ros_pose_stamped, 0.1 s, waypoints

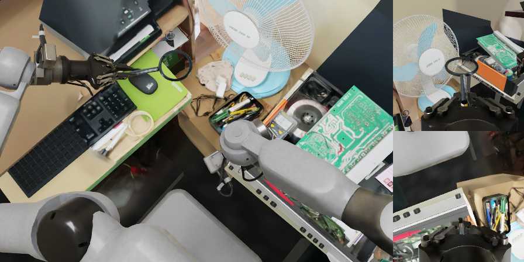R 369 95 92, 15 -4 -99, 33 95 1, 7. L 322 450 238, 71 -55 -45, -62 -79 0, 12. Camera 125 55 1173, 19 17 -97, 66 -75 0
right_pose: {position: {x: 0.3694, y: 0.0949, z: 0.0915}, orientation: {x: 0.165, y: 0.983, z: -0.007, w: 0.078}}
right_gripper: {position: 0.0065}
left_pose: {position: {x: 0.3225, y: 0.4496, z: 0.2378}, orientation: {x: 0.803, y: -0.278, z: 0.498, w: 0.170}}
left_gripper: {position: 0.0120}

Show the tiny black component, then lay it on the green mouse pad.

right_pose: {position: {x: 0.3625, y: 0.0986, z: 0.1010}, orientation: {x: 0.160, y: 0.984, z: -0.008, w: 0.081}}
right_gripper: {position: 0.0000}
left_pose: {position: {x: 0.3211, y: 0.4508, z: 0.2372}, orientation: {x: 0.804, y: -0.277, z: 0.498, w: 0.170}}
left_gripper: {position: 0.0000}
